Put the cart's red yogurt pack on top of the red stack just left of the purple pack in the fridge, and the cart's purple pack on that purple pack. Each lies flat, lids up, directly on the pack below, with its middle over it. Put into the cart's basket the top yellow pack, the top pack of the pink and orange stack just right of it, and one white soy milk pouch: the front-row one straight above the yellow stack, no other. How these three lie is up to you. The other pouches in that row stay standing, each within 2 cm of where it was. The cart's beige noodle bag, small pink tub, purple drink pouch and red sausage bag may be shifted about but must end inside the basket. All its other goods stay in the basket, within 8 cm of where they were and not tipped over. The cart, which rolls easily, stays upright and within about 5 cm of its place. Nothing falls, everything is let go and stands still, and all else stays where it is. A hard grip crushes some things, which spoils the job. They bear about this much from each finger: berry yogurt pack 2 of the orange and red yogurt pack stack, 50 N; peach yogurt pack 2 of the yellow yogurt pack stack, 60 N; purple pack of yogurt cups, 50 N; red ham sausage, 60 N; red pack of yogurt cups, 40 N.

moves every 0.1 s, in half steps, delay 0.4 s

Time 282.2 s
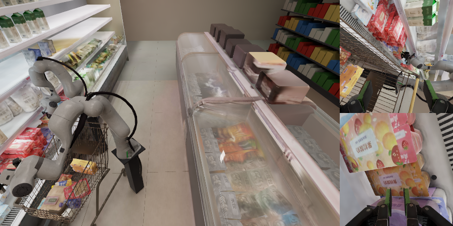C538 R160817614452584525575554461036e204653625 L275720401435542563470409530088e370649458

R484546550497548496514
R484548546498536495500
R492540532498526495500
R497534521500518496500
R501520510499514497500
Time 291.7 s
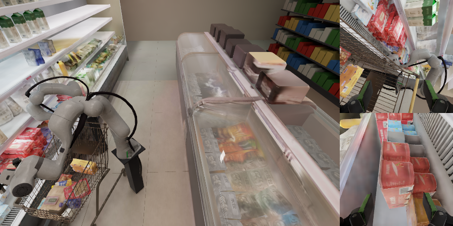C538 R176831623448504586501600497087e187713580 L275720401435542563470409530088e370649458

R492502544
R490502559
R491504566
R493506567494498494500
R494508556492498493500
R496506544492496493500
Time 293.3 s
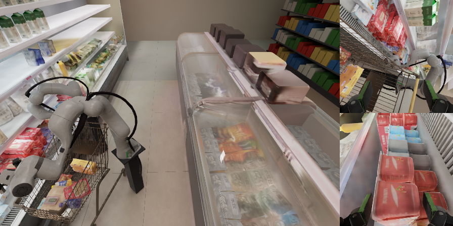C538 R175831636450501586500600499087e184714584 L275720401435542563470409530088e370649458

R497492494
R498496495
R500500496
hold
hold
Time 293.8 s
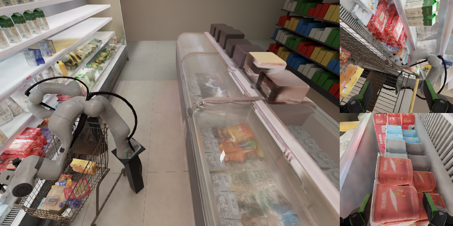C538 R174831638449504586502600497087e184713585 L275720401435542563470409530088e370649458

hold
R502502501503500499468
R502502501503500499468
R502502501503500499469
R502502501503500499484
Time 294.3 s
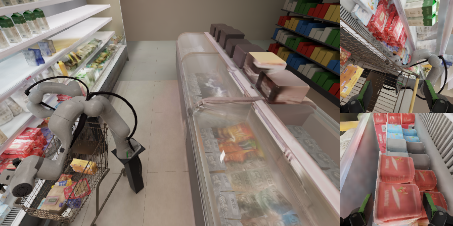C538 R174830637449504586502600496087e184712585 L275720401435542563470409530088e370649458

R500502500502500501488
R500502500502500501488
R500500500502500501488
hold
hold
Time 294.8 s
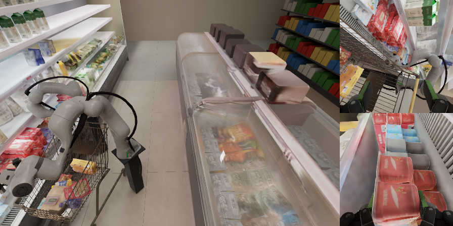C538 R174831637449504586502600496068e184712585 L275720401435542563470409530088e370649458

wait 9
R500494496
R501488489
R505472475
R508454461500502500490
R527424442502510501490
R544394428502516501490
R562364418500528500490
R572342412499536502490
R578334408492550498490
R582336410483562493490
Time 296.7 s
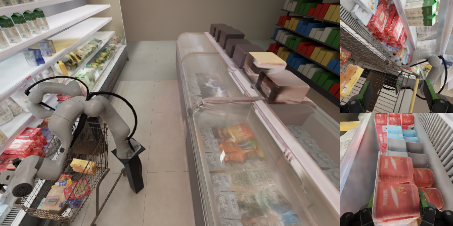C538 R179829631451506587504600496068e185709585 L275720401435542563470409530088e370649458

R576340412477568487490
R570346415474570485490
R547344419468556484490
R531342419462542486490
R512334420459526487490
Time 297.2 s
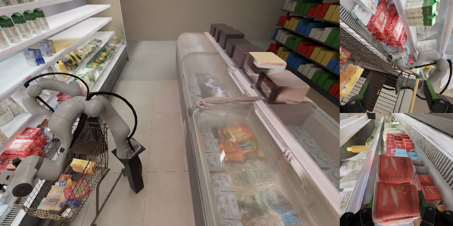C538 R197809610481514597509599487068e189692587 L275720401435542563470409530088e370649458

R503324424457516490490
R500318429458510493490
R500318434458508493490
R501322436457508495490
R499326436457508495490
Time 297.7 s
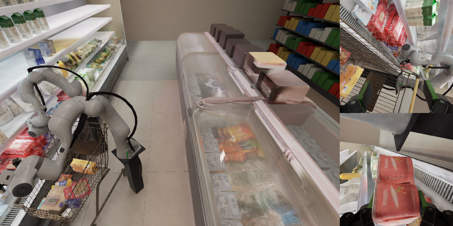C538 R205786590514537592518590461068e196669601 L275720401435542563470409530088e370649458

R495332426459508496490
R489334416458510497490
R486346396457514499490
R485354382457518499490
R484362368458520497490
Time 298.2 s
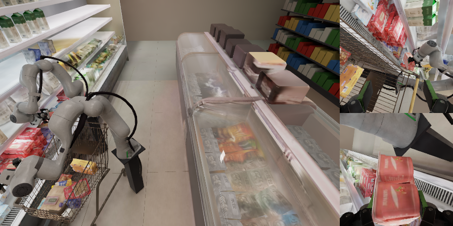C538 R207760576525557578525574438068e214650611 L275720401435542563470409530088e370649458

R484368359459524496490
R484372352458526493490
R484374347457526490490
R487376342457528487490
R490376337458530486490e433526488
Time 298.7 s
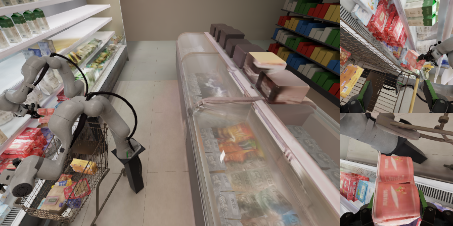C538 R206738555534574557522553418068e231642613 L275720401435542563470409530088e370649458

R511388339461530488490e447522484
R530400343465530490490
R571426354472526496490
R606444367477522501490
R631456376482520504490
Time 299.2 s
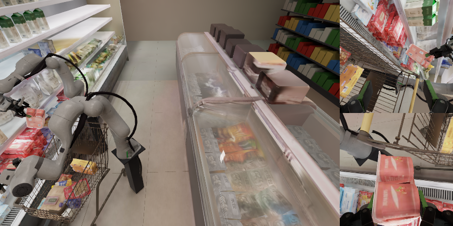C538 R205719527546584529513526404068e226644612 L275720401435542563470409530088e370649458

R646462382484520507490
R647470387484520507490
R645472391485520510490
R641472390484522509490
R639470389484522509490
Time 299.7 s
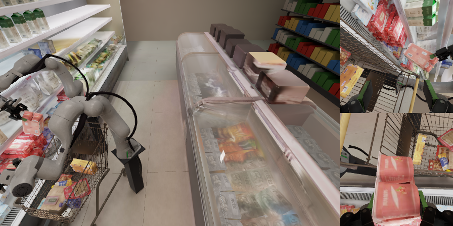C538 R221713507550585515506514401068e224645609 L275720401435542563470409530088e370649458

R640468388482522508490
R639468385483522506490
R637470381483520506490
R634470378484520505490
R616480381483518502490
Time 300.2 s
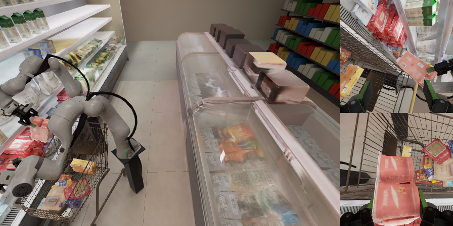C538 R250713490547588507500509400068e229646604 L275720401435542563470409530088e370649458

R602490385484518500490
R564524405485516498490
R533554424488514498490
R508578440489512496490
R495596451489512499490
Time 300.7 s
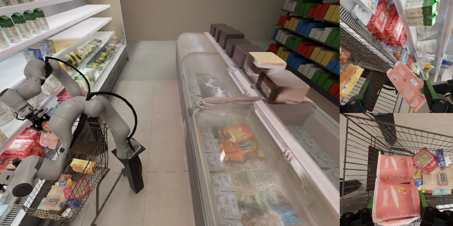C538 R280716474542591499493502400068e232649594 L275720401435542563470409530088e370649458

R493602459488510500490
R496604461487510502490
R500602463487508502490
R500600463486506501490
R493600464485506503490
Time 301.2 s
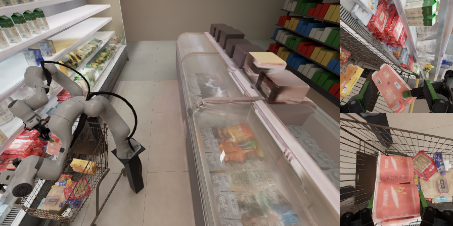C538 R285737469543590498490502401068e228656585 L275720401435542563470409530088e370649458

R487602465486506504490
R481604469486506504490
R478606470486504504490
R476606469486504504490
R477606467486504504490
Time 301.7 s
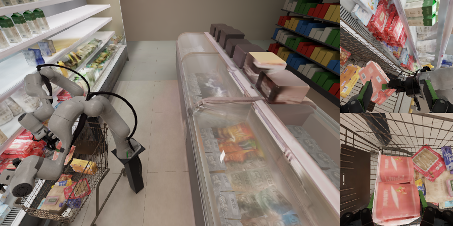C538 R285762469543590497489502401068e225662579 L275720401435542563470409530088e370649458

R479602468485504506490
R480598466485504506490
R484570466486502504490
R486542463485502503490
R489504457485502503490
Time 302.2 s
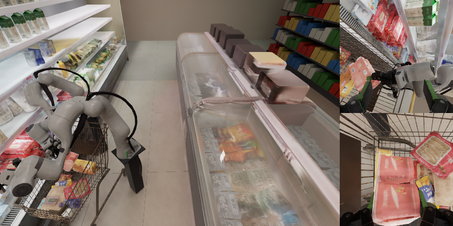C538 R280793471541591498488503401068e221673570 L275720401435542563470409530088e370649458

R491478454486504504490
R493462455486504504490
R493456455486502504490
R493456455486502504490
R492458457486502504490
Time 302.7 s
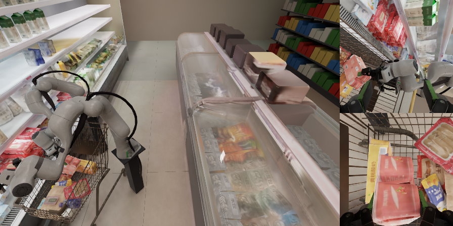C538 R279809473541591497488503401068e220682565 L275720401435542563470409530088e370649458

R493460459488502505490
R493464467489502503490
R494470474491502504490
R495474477491502504490
R496478479492502502490
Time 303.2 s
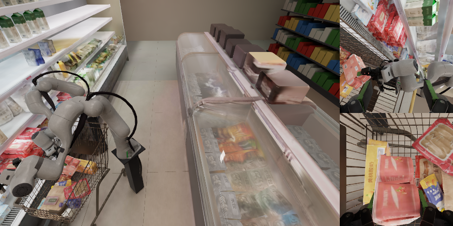C538 R279807470541591496488501401068e220682565 L275720401435542563470409530088e370649458

R495484484495502502490
R497492489
R497498494
R497502496
R498504499
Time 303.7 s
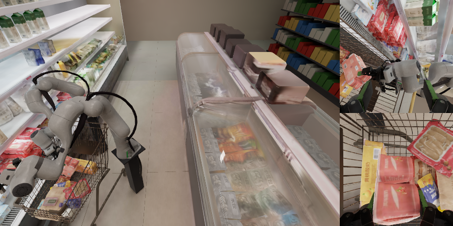C538 R279804468540591493488498401068e221681565 L275720401435542563470409530088e370649458

R499506502
R499506502
R498506503
R498506503
R508514502501500498490
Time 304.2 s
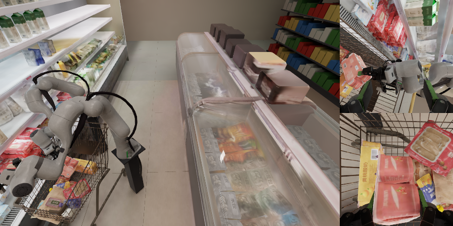C538 R278803467539591491487496401068e221680565 L275720401435542563470409530088e370649458

R515526502500500496490
R530546500499500493490
R547564498500500488490
R558578498499500486490
R566586496499500486490
R570584493501500489490
R568578492503498495490
R564582499504498500490
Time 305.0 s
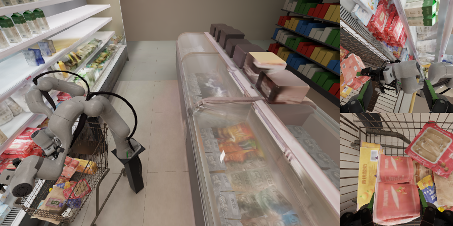C538 R281806467540591491487496401068e222682564 L275720401435542563470409530088e370649458

R562594504504498505490
R556604510506498506490
R550612514508498507490
R540618518510498508490
R532624520510498508490
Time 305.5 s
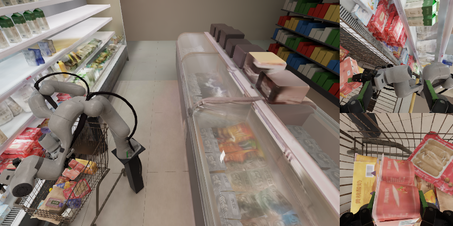C538 R294813463543590488486494401069e228689558 L275720401435542563470409530088e370649458

R526630523510498508490
R519634527511498509490
R510640531513498509490
R503644531513498509490
R499644534513500509490
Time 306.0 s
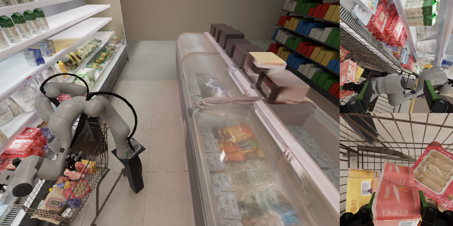C538 R306820461539591487486492401069e238694554 L275720401435542563470409530088e370649458

R498642533513500509490
R496636532514500508490
R494626531512500507490
R494608531513500505490
R492600532511500504490
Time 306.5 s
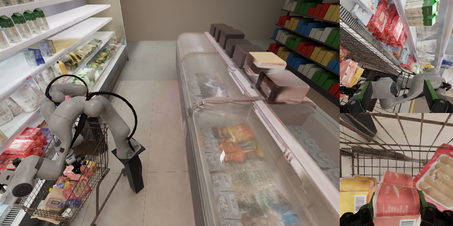C538 R311831461535593488486492401068e246702551 L275720401435542563470409530088e370649458

R492592532512500502490
R490590535512500502490
R490590535512500502490
R488584539511500504490
R489588540513498505490
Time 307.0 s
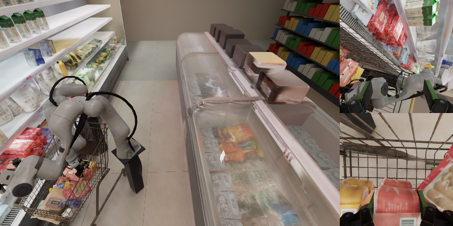C538 R313843460532594488487492401068e250711549 L275720401435542563470409530088e370649458

R491594541513498505490
R491598541513498505490
R491598541511500504490
R490598543511500504490
R490596543511500504490
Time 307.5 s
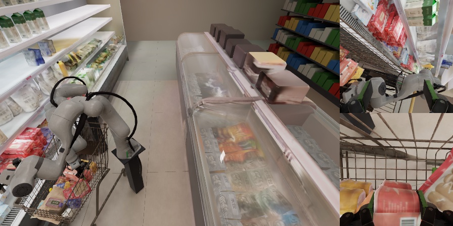C538 R313845460532594488486493401068e251714549 L275720401435542563470409530088e370649458

R490594543511500504490
R500500500500500500490
hold
hold
R497508510
R494510515503494502490
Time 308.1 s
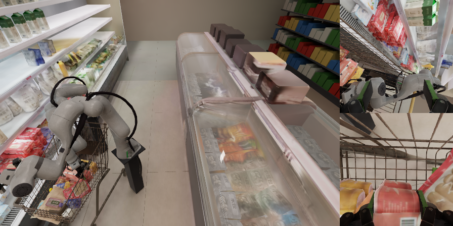C538 R313845459532594489486493401068e251714549 L275720401435542563470409530088e370649458

R494512515503494502490
R493512517503494502490
R494512515503494502490
R494512515503494502490
R494512515503496502490
R493510512
R494508510
R495508509
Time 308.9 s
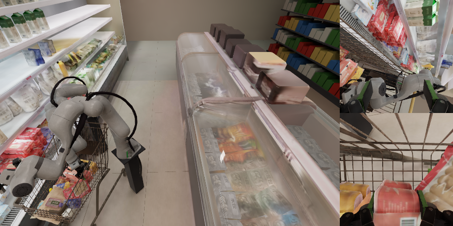C538 R313844458533594487485492402068e252714549 L275720401435542563470409530088e370649458

R494506506
R494506506
R497506505
R500504504
R500502504
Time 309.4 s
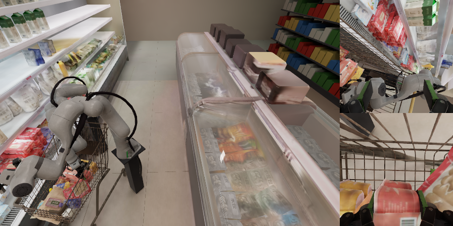C538 R313844459532594488487492401068e252714549 L275720401435542563470409530088e370649458

R500502504
R500508509
R499516513
R500522516
R500528521
R501532523
R501536528
R500542530
R500546532
R499550534
R499550534
R499550534
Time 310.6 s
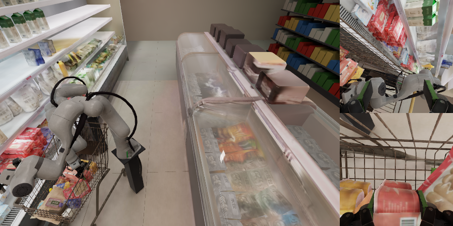C538 R313845459532594488487492401068e252714549 L275720401435542563470409530088e370649458

R499550534
R499550534
R499550534
R500550532
R500550532
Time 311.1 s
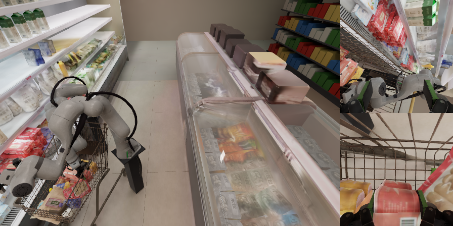C538 R313845459532594487487491401068e251714549 L275720401435542563470409530088e370649458

R500550532
R500544530504502500514
R499540527504502500514
R497530521504500500514
R499516511503500499508
R505498498
R508488493
R505472496
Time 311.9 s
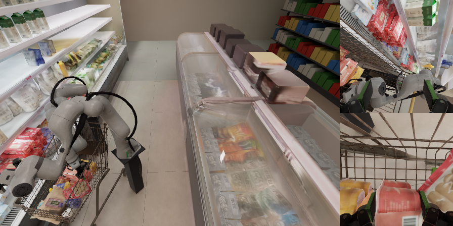C538 R312846460532594488487492401078e251713549 L275720401435542563470409530088e370649458

R500460500
R491438511
R484422525
R470394538508500498500
R459374546511500497500
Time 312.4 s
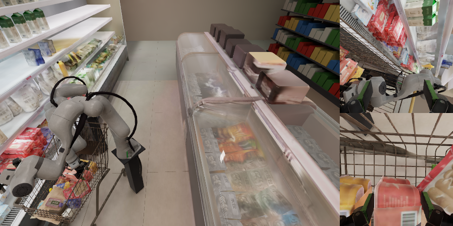C538 R310844459531594487487490401082e250711549 L275720401435542563470409530088e370649458

R446352557516500495500
R439340565519500495500
R436332570523500492500
R440332572524502490500
R442332571524502490500
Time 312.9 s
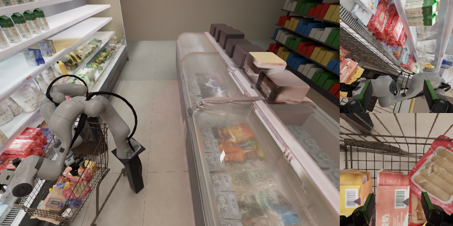C538 R304826459532594488487491401082e243698553 L275720401435542563470409530088e370649458

R446334568522502489500
R443338567516502495500
R439340565512502500500
R429346566505502507500e495394605
R424348568502500513500e513392612
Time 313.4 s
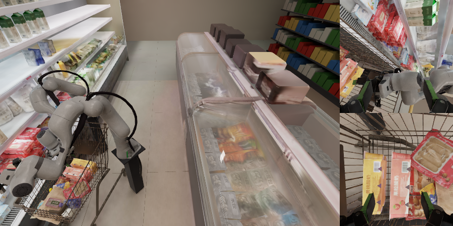C538 R289795467534594499487503401082e232676565 L275720401435542563470409530088e370649458

R417350568499500518500
R414350569497500519500
R410360576501504523500
R406372583505506528500
R396402600519512536500
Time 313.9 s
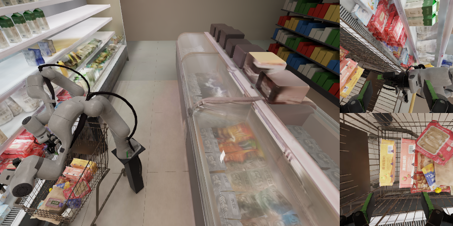C538 R274770474528596501487505401082e229660580 L275720401435542563470409530088e370649458

R393424610528516541500
R389444617535520544500
R381456617536524550500
R377462615537526553500
R378462613539526554500
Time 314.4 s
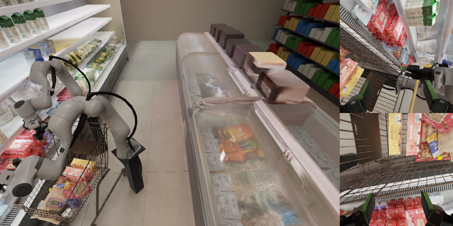C538 R250746491506599509484510402082e239645599 L275720401435542563470409530088e370649458

R379462611539526554500
R383460609537526553500
R383462604535524552500
R384468603535522552500
R385476601535522552500
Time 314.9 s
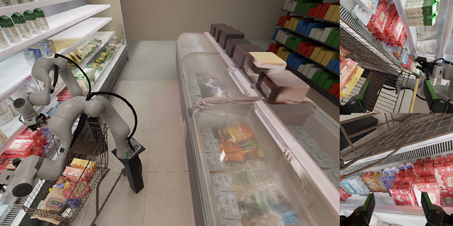C538 R225740513478591534467526409082e244642604 L275720401435542563470409530088e370649458

R384484598535522549500
R385492596535522549500
R382498593536520547500
R381500592536520547500
R381502592536520547500
